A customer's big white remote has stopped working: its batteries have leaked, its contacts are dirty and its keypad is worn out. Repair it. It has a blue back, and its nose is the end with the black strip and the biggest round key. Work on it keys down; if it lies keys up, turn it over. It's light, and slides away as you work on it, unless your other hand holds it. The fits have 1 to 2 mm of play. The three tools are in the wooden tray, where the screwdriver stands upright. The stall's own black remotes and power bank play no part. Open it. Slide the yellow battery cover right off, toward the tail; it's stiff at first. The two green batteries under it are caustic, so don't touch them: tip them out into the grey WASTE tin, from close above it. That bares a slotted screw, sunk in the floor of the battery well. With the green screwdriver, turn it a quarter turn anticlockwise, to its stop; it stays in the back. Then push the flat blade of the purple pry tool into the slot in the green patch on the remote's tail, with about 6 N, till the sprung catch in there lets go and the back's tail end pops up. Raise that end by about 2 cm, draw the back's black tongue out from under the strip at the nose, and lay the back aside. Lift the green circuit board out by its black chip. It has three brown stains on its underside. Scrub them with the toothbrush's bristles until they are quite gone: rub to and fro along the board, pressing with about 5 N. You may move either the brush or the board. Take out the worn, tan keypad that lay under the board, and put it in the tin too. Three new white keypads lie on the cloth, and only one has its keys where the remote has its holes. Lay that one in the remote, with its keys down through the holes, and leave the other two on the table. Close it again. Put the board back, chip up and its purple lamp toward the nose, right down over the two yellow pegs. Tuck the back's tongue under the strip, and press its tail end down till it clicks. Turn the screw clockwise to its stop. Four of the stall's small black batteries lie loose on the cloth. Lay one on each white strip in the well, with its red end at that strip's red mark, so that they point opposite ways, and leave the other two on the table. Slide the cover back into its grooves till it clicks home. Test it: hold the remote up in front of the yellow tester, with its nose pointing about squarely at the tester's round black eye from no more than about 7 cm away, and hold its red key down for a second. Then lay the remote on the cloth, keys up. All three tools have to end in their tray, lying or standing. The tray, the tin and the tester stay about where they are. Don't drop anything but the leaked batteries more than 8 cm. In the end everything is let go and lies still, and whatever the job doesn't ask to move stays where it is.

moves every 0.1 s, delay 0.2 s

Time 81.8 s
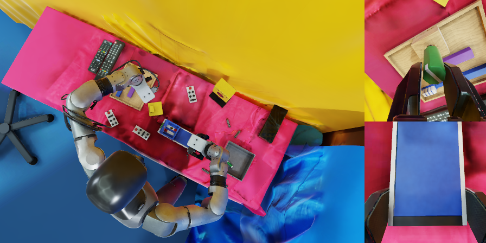C582 R511782266445579529548501588066e526726210 L458765321502600503417504444020e421702294

L500504501
L499502500
hold
hold
hold
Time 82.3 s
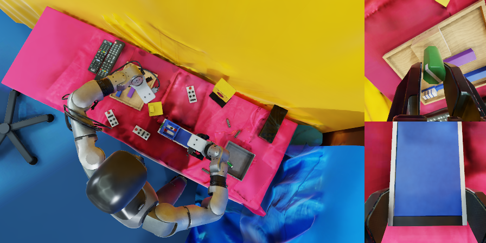C582 R511782266445579529548501588066e526726210 L458767321502600503417503444020e422703294

L499500500500500500525
L499500500500500500525
L499500500500500500521
hold
hold
hold
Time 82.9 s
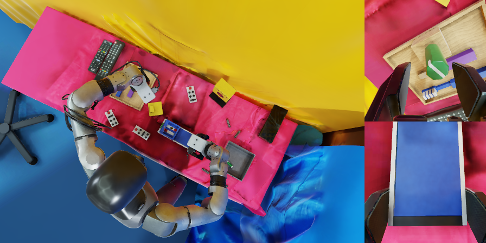C582 R511782266445579529548501588066e526726210 L458767321502600503417504444044e421703294

hold
L499484500
L498468499
L498472499498497492488
L498486497496495484488
L498497496493493479493
L500497497494493477500
